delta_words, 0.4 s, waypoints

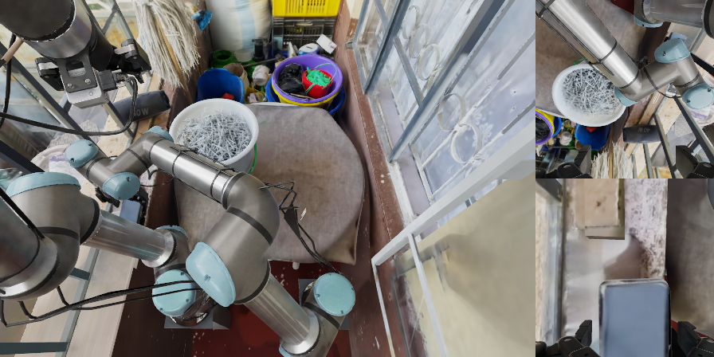R -483 885 430, 0 100 0, 100 0 3, 87. L -281 346 412, -16 87 47, -94 0 -33, 87. Camera 1064, -1 86 52, 100 1 0

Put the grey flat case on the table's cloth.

R down 5 tipaway 0 close 40 L open 1
